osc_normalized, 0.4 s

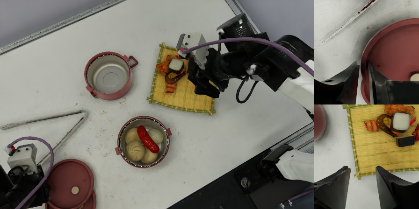R 301 -216 170, 39 43 -81, 68 -73 -6, 40. L 275 301 31, 38 -11 -92, -30 -95 -1, 14. Camera 158 2 775, 23 -14 -96, -48 -88 1

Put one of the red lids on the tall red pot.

[0.000, 0.000, 0.000, 0.000, 0.000, 0.000, 0.09, 0.000, -0.001, 0.158, 0.001, -0.001, 0.000, 1.00]
